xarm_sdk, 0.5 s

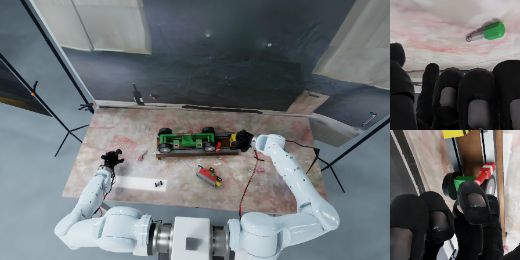R 468 -235 249, 1 0 -100, -73 -69 0, 28, tips -31 -123 201, -7 -160 190, -6 -127 125, 12 -123 117, 18 -112 91. L 470 470 58, 50 -49 -71, 84 48 25, 32, tips -12 127 211, 6 156 201, 4 121 123, 13 120 110, 29 119 94. Camera -91 -23 1274, 54 3 -84, 5 -100 0
right.set_servo_cartesian([468.1, -234.8, 249.0, -179.7, -0.1, -46.6])
right.set_gripper_position(249)
right.move_thumb(-31.2, -123.2, 201.4)
right.move_index(-6.8, -159.8, 189.6)
right.move_middle(-6.5, -127.1, 124.6)
right.move_ring(12.3, -123.0, 116.7)
right.move_little(18.3, -112.1, 91.3)
left.set_servo_cartesian([470.2, 469.9, 58.4, 160.4, 41.0, 106.9])
left.set_gripper_position(305)
left.move_thumb(-11.7, 126.8, 210.8)
left.move_index(6.2, 156.1, 200.7)
left.move_middle(4.2, 120.8, 123.3)
left.move_ring(12.6, 119.8, 109.9)
left.move_little(28.6, 118.6, 94.4)

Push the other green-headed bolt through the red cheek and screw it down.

right.set_servo_cartesian([467.9, -235.5, 248.3, -180.0, -0.3, -46.6])
right.set_gripper_position(275)
right.move_thumb(-30.5, -123.8, 201.4)
right.move_index(-6.2, -159.0, 189.1)
right.move_middle(-6.6, -127.1, 124.5)
left.set_servo_cartesian([486.3, 559.0, 61.3, 178.3, 45.0, 138.7])
left.set_gripper_position(321)
left.move_thumb(-11.4, 127.1, 210.7)
left.move_index(6.4, 155.8, 200.5)
left.move_little(28.4, 118.7, 94.2)
